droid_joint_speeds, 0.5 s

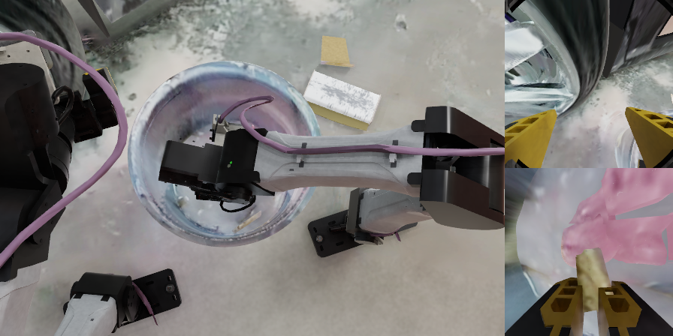R joints 62 82 51 -46 7 83, 145 4 62, 21 13 -97, -35 -91 -20, 10. L joints -23 53 64 -48 -18 -13, 273 168 296, 82 -2 -57, -2 -100 1, 94. Camera -34 6 796, 25 -9 -96, -31 -95 1

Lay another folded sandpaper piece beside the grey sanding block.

[-0.01, -0.08, 0.30, -0.38, 0.00, -0.02, 1.00, 0.00, 0.00, 0.00, 0.00, 0.00, 0.00, 0.00]
